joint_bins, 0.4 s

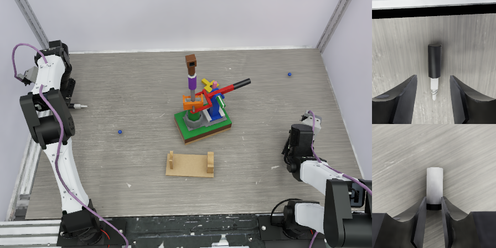R joints -3 68 15 11 19 15, 268 -365 20, 69 -36 -63, -46 -89 1, 19. L joints 12 136 121 -65 -26 -72, 469 456 56, 5 46 -88, 100 -6 2, 43. Camera -182 16 959, 51 -1 -86, -3 -100 -1

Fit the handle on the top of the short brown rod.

129 113 144 100 128 129 20 128 139 130 134 119 126 125
